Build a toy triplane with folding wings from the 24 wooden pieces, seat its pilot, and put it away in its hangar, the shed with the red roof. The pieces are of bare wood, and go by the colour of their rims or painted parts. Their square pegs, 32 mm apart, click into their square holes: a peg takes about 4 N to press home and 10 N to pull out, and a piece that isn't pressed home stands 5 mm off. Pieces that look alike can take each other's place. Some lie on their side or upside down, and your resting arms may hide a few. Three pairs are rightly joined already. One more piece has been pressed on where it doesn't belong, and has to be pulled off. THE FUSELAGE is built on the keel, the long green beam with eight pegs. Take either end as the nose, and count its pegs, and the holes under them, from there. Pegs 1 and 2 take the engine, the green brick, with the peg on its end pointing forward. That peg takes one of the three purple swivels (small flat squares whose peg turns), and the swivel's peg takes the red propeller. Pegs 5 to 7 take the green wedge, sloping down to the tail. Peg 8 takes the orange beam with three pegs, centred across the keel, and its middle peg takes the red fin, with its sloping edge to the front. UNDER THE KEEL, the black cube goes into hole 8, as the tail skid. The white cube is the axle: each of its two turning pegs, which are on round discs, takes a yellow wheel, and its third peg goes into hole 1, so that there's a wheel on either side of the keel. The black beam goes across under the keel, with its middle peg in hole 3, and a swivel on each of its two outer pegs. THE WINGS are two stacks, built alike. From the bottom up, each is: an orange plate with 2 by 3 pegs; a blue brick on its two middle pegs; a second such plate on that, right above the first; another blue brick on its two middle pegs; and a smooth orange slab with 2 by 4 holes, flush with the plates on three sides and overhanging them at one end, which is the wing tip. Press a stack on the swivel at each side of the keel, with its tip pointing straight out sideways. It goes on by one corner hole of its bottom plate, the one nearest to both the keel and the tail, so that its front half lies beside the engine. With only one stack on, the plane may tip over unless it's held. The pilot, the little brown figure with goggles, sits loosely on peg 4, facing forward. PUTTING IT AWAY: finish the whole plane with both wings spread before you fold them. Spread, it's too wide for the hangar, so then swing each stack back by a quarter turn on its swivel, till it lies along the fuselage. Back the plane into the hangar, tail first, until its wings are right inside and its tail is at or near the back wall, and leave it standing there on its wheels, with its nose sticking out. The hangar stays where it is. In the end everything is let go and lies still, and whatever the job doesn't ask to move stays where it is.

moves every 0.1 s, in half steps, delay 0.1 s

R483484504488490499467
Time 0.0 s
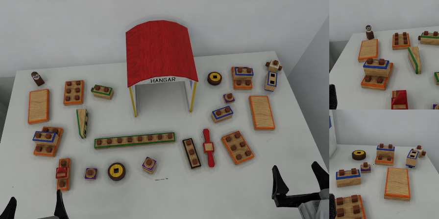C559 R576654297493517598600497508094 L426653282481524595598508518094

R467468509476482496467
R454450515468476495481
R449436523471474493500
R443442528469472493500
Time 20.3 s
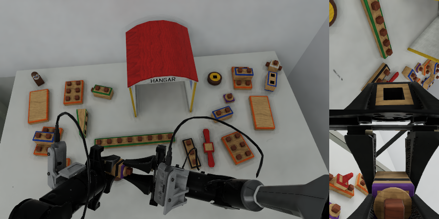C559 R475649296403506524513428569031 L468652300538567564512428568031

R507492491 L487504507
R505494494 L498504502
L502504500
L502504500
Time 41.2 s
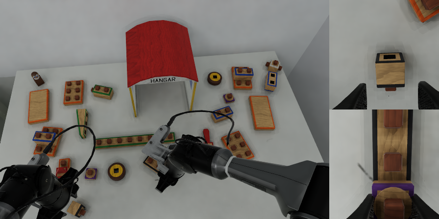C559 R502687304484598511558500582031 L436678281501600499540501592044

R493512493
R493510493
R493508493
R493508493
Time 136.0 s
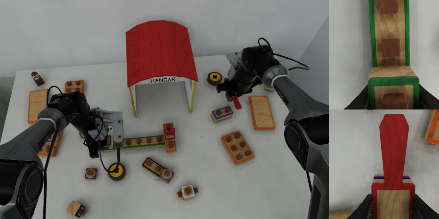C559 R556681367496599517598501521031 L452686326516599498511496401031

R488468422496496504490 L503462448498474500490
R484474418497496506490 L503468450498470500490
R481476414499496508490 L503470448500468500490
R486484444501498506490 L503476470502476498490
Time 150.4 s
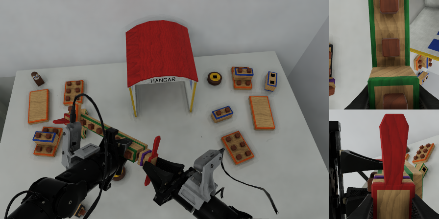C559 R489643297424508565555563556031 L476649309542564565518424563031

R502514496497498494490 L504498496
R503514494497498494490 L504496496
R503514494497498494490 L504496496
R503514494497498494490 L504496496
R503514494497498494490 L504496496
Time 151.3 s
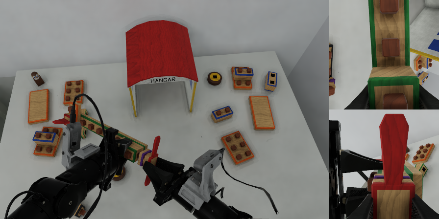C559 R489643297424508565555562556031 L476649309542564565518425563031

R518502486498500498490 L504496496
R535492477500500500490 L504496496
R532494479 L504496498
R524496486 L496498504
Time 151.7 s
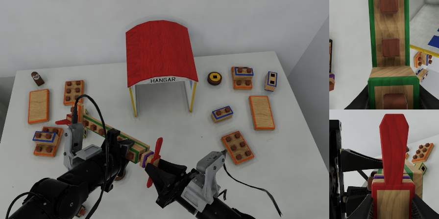C559 R491643296424508565555562556031 L477648308543563564517424563031

R515496495 L491502505
R512498497 L491502505
R510498497 L492502503
R510498497 L494502503
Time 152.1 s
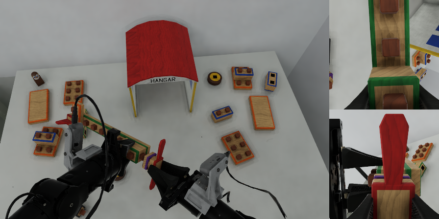C559 R492643295424508565555562556031 L477648308543563565517424563031

R508498497 L496502502
R506500499
hold
hold
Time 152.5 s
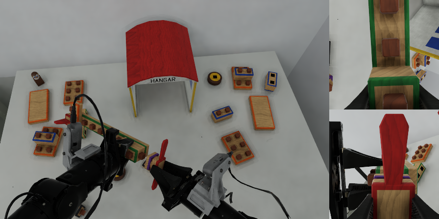C559 R493642295425508565555562556031 L477648309543563565517424563031

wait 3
R498500502498498498490
R494500503497496494490
R489500505499496494490
R485496508
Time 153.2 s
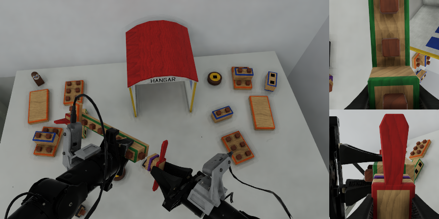C559 R493644294424512564556562555031 L477648309543563565517424563031

R485490508
R487490509
R489496507
R489498505
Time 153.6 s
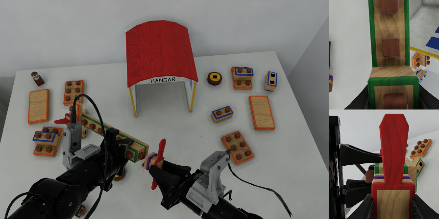C559 R493643295423511563556561556031 L477648309543563565517424563031

R490498503
R492498503
R494498503
R496498504
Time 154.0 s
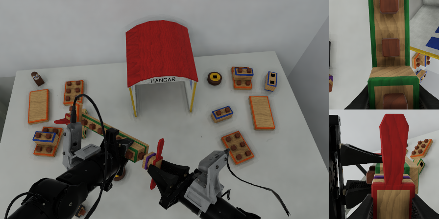C559 R492643295423512563556561556031 L477648309543563565517424563031

hold
hold
hold
hold
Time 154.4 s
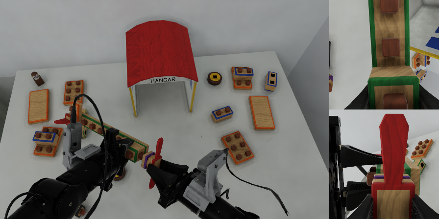C559 R491643296423511563556561556031 L477648309543563565517424563031

R498500502
R493500505
R493500505
R493502505
R496502504
R496502504
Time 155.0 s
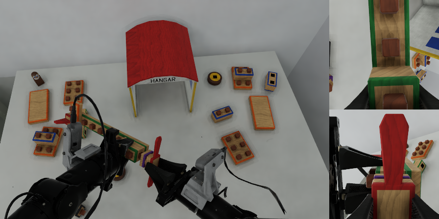C559 R490643296423511563556561556031 L477648309543563565517424563031

R496500504
R496500504
hold
hold
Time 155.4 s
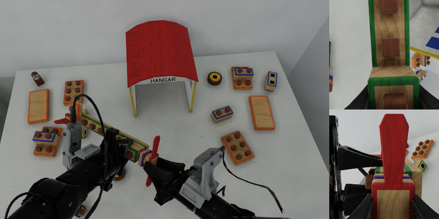C559 R489643297423511563556561557031 L477648309543563565517424563031

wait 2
R496502504
R491504505
R491504505
R491504505
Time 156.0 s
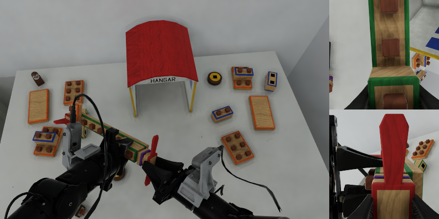C559 R489644297423511563555561556031 L476648309542563565517424563031

R489506507 L504500498
R489508509 L504500498
R487510509502498498490 L504500498
R491510507 L504498498
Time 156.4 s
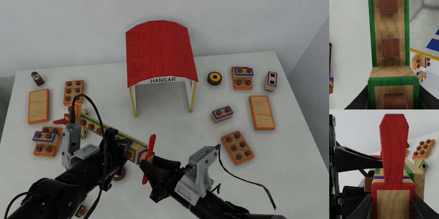C559 R487644298423511563555561557031 L476648309542563565517424563031

R491512507 L506498497
R489514507500498500490 L508498497
R491514507 L511498495
R489516509 L513496495
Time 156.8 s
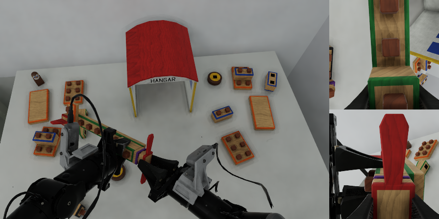C559 R486645299422510562554561558031 L475649310541564566517424563031

R487518511498498498490 L517494496
R500500500500500500490 L517494494498504496490
R500500500 L521492492498506496490
R502502498 L521492492498506496490
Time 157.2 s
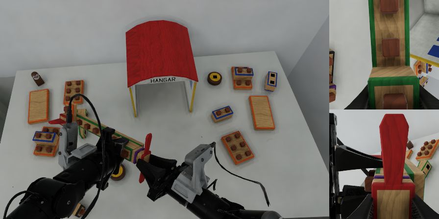C559 R485645299422509561553561559031 L474649310540564566517424563031

R502500498 L521492492498506496490
R504500496 L521492490498506496490
R506500497 L521492490498504496490
R507500495 L521492492498504496490
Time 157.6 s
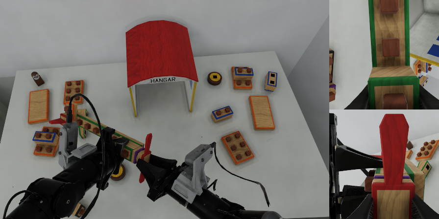C559 R485645299422509562553561559031 L474649310540564566517424563031

R509500495 L521492492498504496490
R507500495 L519492492498506496490
R509498493 L517492494498504496490
R511494493 L517492494
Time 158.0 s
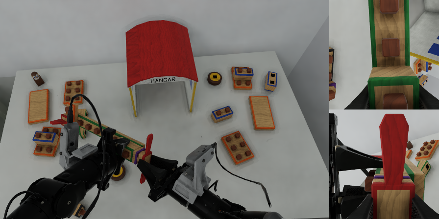C559 R486645299422509562553561559031 L474649310540564565517424563031

R511494491 L515492494
R513494491498502498490 L515492495
R511496493 L511494495
R507498495 L509496495
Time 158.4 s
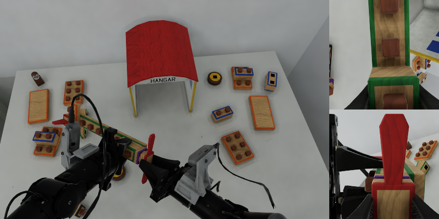C559 R487644299422510562554561558031 L476649309542563565516424563031

R505498494 L504498496
R505500494 L504498498
R504498496 L504498498
R504498496 L502498498
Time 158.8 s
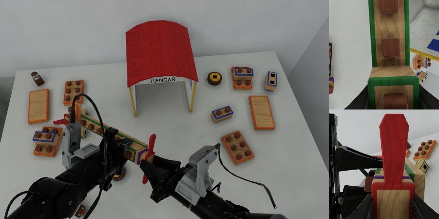C559 R487644298423510562555561558031 L476648309542564565517425563031

R502500496
R503498494
R503498494500500500514
R503500494500500500512
R502498496500500500510 L502498498
R504498498 L493498505
R504498498 L491496507
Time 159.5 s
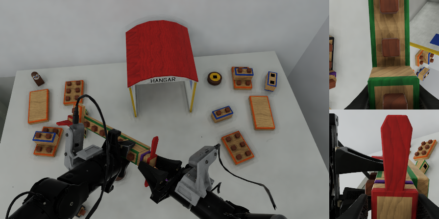C559 R487644298422510562555561558042 L478649308544564563518425564031

R504500498 L491496507
L490500501503502506490
L489502493505506511490
R524500484 L492506485506512515490
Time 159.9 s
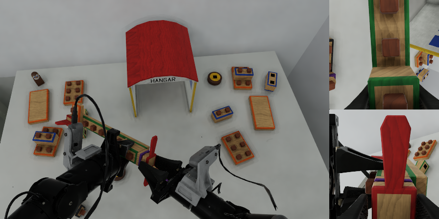C559 R487644298423510562555561558042 L477648308543564564518425563031

R546496469500500498500 L492514479504514519490
R539496476 L493526471503522526490
R523500490 L496534465503530532490
R506504499 L498538462502534536490
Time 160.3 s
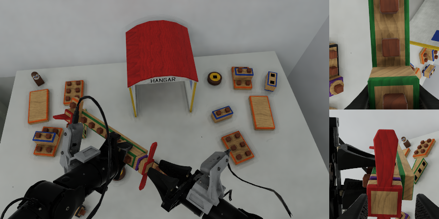C559 R493643294422510562554561558042 L476648306542565563530424558031

R500504500 L500540462502536538490
R500504500 L500540464500536536490
R500504500 L498542466500538538490
R506504499498500496500 L497544468500538538490
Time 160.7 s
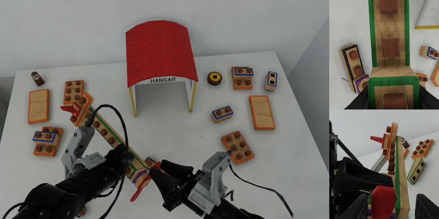C559 R493643294423510563555561558042 L476652301541571557554431548031

R514504497499498492500 L499548468498538536490
R523508508496496483500 L501550470496538538490
R528512519495494475500 L501554472494540538490
R537516532494494465500 L501556474492540537490
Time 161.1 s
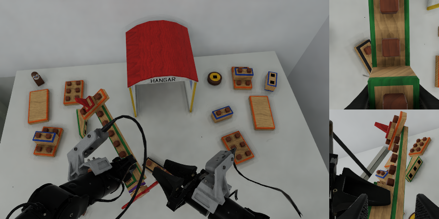C559 R496643295423515562557559557042 L476656297539577550573441534031

R540514536496492459500 L501552476492540537490
R552510540498492458500 L504548478492540535490
R562510541499494456500 L504546480492540535490
R573512536499498456500 L504544482490538533490
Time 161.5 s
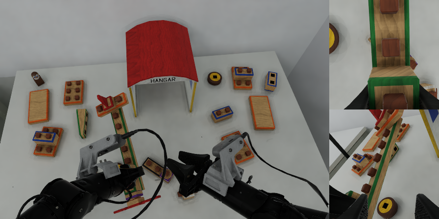C559 R505646301426533559567547558042 L477662295535584541588455517031

R577514532497502455500 L502544484491538531490
R560510522495502467500 L499538486491528525490
R562510519495504469500 L499536486491528525490
R571510517493508469500 L501536486489530525490
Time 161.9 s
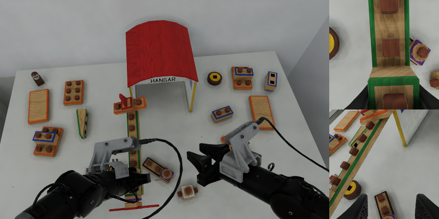C559 R517648305434548558575532558042 L478666294531589534594467501031

R567508517493510471500 L499534486490528523490
R571510513491512473500 L499534486490528523490
R577510510489514471500 L501534488489528525490
R576510508489514475500 L501532488490528523490
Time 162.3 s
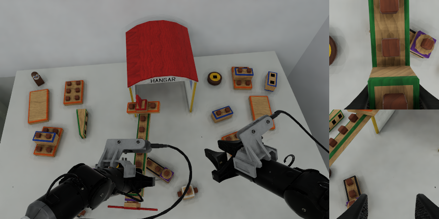C559 R529649307446559560581519555042 L480669294527592528596476487031

R578510502489514473500 L501532490490530523490
R579510498487514474500 L501532490490530523490
R577510498487514474500 L501532490490528523490
R553508497488510483500 L497526486490518519490
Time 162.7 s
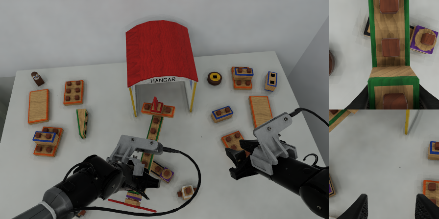C559 R542649308460568561587508549042 L482672296523595523595484472031

R543508496489508487500 L499526490492522519490
R537506494489508489500 L501526492490524521490
R537506494489510489500 L501526494490526521490
R525506495489508493500 L495522489490518517490
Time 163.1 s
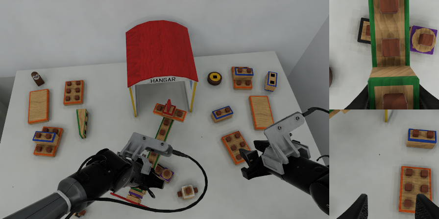C559 R550650307468573561589501545042 L484674298519596520592490461031

R512506497490506497500 L495520489490516515490
R504506498492504499500 L495518489492514515490
R500506500492504501500 L497518490492516515490
R500506500492504501500 L497518490492514515490
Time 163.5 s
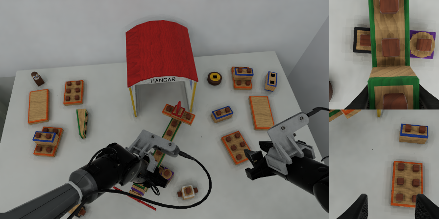C559 R552650307471574561590499544042 L486676300517597519588494453031

R500506498492504501500 L495518489490514515490
R500508500492504501500 L495516489490514515490
R498508500494502501500 L491514487491512513490
R498508500 L488512483491506511490
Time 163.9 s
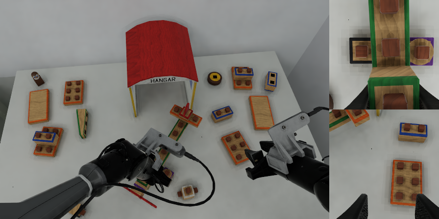C559 R552649307472575560590499543042 L488677302515597517585497447031

R498506500 L486510480491504511490
L484508478491500509490
L484508478493500509490
L484508478493500509490
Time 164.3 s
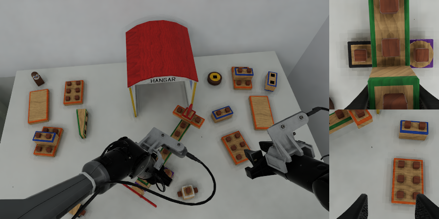C559 R552650307472576559590500543042 L488678302514598517583497445031

L484508478491500509490
L484506480491498507490
L487506487493498505490
L493504491
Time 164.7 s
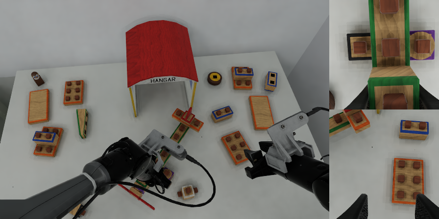C559 R552650307472576559590500543042 L487678300511598514583499444031

L494502495
L496502496
hold
hold
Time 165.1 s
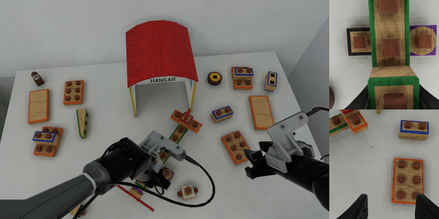C559 R552650307472576559590500543042 L486679300510599513583499445031

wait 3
L500502504
L499506506
L500510504
L500516504
L499518506
L501516506
L501510506
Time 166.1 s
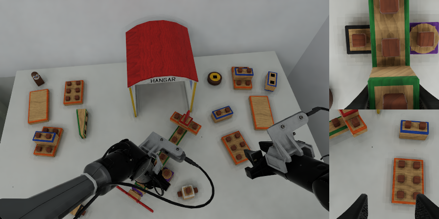C559 R552650307472576559590500543042 L486680299510599513583499445031

L501506506
L499506506
L499506506
L499504506
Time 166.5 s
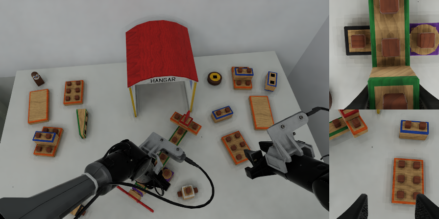C559 R552650307472576559590500543042 L486681299510599513583499445031

L500502504
hold
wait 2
L500506502502502500490
L502510500
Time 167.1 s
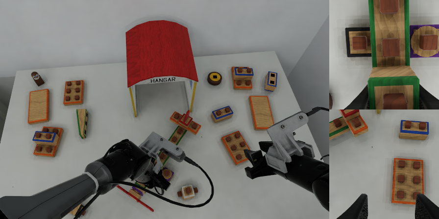C559 R552650307472576559590500543042 L486681300510599513583499445031

L502512500
L502510498
L502508498
L502506496
